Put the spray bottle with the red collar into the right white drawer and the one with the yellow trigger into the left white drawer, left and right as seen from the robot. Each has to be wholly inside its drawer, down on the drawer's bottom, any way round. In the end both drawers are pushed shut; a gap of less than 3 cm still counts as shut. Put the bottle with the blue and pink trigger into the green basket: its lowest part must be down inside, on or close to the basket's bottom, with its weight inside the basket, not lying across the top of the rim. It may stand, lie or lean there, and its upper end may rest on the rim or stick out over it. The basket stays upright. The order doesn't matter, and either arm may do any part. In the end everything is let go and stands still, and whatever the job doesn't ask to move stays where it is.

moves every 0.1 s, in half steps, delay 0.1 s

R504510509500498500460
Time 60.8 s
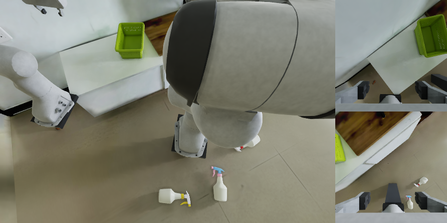C566 R551620392497600498598503479078e529533281 L366619433500600500598500480079e340534320

R506520520500494500460
R512540538500488500460
R517560551498484500461
R524584572496478499483
R529598585494474499500
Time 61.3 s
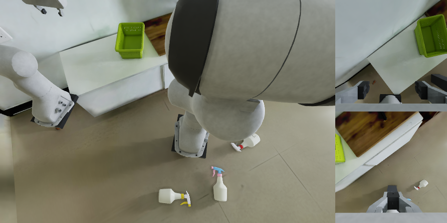C566 R552625397498600501599502484000e531531290 L366619433500600500598500480079e340534320

R535616605492468498500
R538628618492464498500
R541640631492460498500
R543648638491458496500
R545650640491458496500
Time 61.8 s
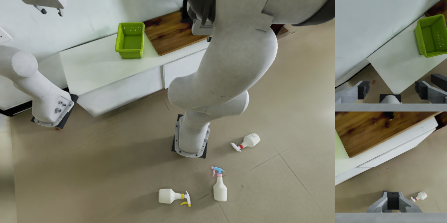C566 R558645416498600500600502505000e537529320 L366619433500600500598500480079e340534320

R544652642493458496500
R543648640493458496500
R541646637495460497500
R540634627495462497500
R538624618497466497500
